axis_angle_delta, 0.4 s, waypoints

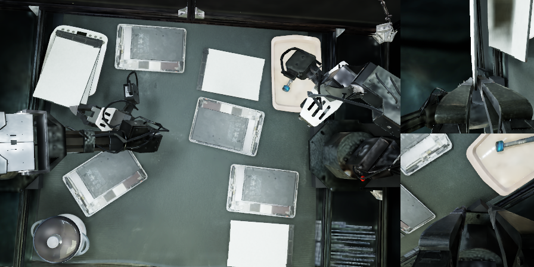R 125 -319 164, 0 -1 -100, 76 -65 0, 26. L 118 271 96, 40 90 -16, -7 -14 -99, 3. Camera 6 -12 840, 7 -6 -100, 0 -100 6

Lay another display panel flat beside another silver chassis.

right position: 0.0 0.0 0.0; rotation: -0.92 0.40 0.08 0.1; gripper: 2.7
left position: 4.7 -3.2 0.6; rotation: 0.08 -0.08 -0.99 26.6; gripper: 0.0
